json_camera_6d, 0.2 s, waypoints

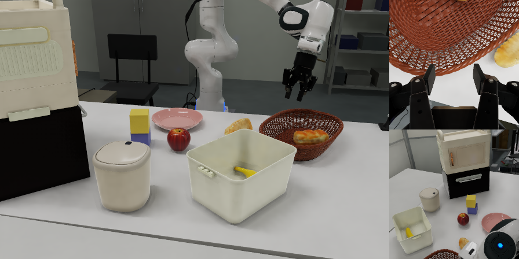R 366 -119 1277, -25 95 20, -90 -15 -42, 55. Camera 542, 0 -91 -41
{"arm": {"position": [0.366, -0.119, 1.277], "rotation": [0.366, 0.286, -0.886, -0.897, -0.146, -0.418], "gripper": 0.055}}

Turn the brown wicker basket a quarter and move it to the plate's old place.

{"arm": {"position": [0.441, -0.121, 1.286], "rotation": [0.641, 0.276, -0.716, -0.706, -0.154, -0.691], "gripper": 0.050}}
